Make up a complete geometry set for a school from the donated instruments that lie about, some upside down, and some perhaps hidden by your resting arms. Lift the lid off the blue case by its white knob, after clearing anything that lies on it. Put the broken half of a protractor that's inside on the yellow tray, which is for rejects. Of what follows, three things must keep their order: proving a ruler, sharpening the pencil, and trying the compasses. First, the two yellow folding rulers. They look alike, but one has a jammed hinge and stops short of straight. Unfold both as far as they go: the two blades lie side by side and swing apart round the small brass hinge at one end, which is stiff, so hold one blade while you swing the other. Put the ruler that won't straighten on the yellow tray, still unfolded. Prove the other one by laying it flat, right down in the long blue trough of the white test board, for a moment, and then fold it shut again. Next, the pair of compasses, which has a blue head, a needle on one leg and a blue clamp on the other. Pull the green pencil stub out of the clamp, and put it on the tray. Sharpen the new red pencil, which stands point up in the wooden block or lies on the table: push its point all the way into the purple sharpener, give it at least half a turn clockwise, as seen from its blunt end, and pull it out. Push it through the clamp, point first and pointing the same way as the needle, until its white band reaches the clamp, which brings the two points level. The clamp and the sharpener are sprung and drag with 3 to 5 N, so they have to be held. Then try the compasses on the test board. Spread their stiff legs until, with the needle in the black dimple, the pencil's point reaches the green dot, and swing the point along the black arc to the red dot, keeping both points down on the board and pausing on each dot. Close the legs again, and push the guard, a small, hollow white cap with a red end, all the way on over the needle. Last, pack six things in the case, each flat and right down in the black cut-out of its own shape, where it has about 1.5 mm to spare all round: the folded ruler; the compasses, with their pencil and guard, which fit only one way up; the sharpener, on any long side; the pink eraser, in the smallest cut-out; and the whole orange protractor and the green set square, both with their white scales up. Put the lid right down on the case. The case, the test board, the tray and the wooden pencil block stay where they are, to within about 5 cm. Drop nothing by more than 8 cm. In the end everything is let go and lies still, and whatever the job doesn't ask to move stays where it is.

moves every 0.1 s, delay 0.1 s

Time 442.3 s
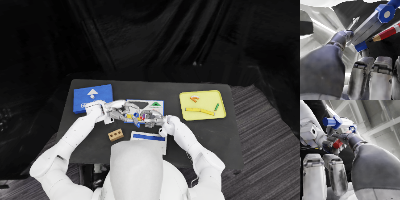C564 R490732332437437455574468441011e570730269 L479711327581512443558497582037e387712267

R498495497503506503491
R497492498501504502491
R496490499
R497488500
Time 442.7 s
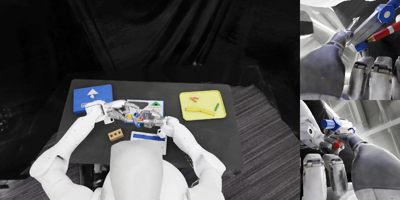C564 R489729331436436457572471436011e571731267 L479711327581512443558497582037e387712267

R497488500
R496489499
R496489499
R496488499
